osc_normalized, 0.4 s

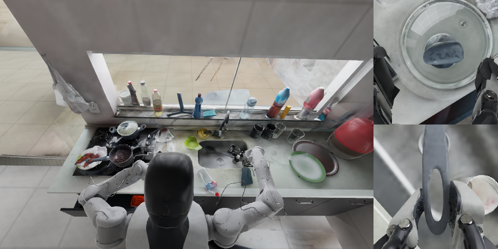R 523 -464 203, 41 37 -83, 81 -56 16, 26. L 367 105 274, 41 -28 -87, -60 -80 -2, 89. Camera -114 -54 1291, 67 -2 -74, 0 -100 3

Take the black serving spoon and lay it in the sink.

[0.106, 0.029, -0.461, -0.012, 0.009, -0.001, 1.00, -0.059, -0.002, -0.042, -0.017, 0.036, 0.022, -0.50]
